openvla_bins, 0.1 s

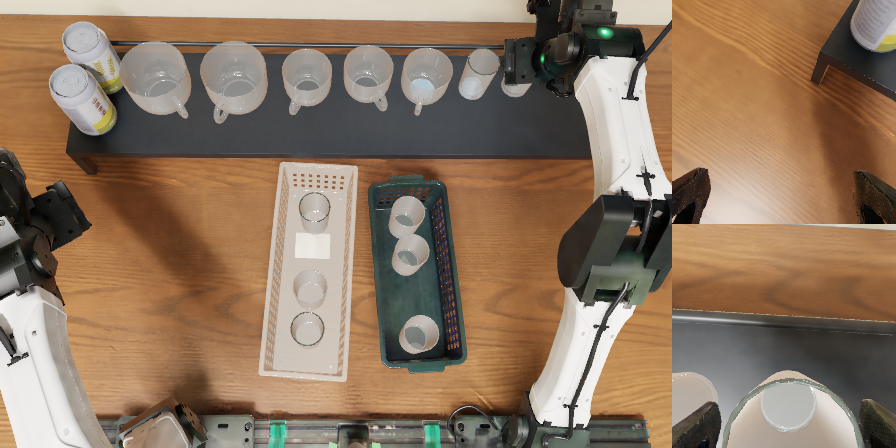R 306 -258 904, -6 -21 98, 100 -7 5, 68. L -392 -14 741, -35 -28 89, 86 -48 18, 70. Camera 928, 3 -31 -95

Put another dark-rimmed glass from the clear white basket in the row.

128 128 123 129 128 128 191 128 128 128 128 128 128 193
